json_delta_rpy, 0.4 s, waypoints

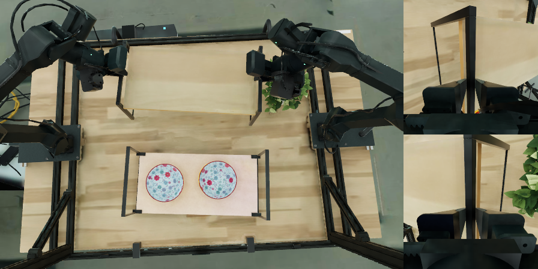R 130 -196 229, 5 49 -87, -10 -87 -49, 13. L 166 201 231, -6 -58 -82, -9 -81 58, 13. Camera -185 -20 1029, 19 0 -98, -5 -100 -1

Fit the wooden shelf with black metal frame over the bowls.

{"right": {"position": {"x": -17.3, "y": 7.2, "z": 8.8}, "rotation": {"roll": -0.2, "pitch": 0.0, "yaw": 0.8}, "grip": 0.00}, "left": {"position": {"x": -24.2, "y": 7.6, "z": 8.9}, "rotation": {"roll": -0.2, "pitch": 0.1, "yaw": 0.7}, "grip": 0.00}}
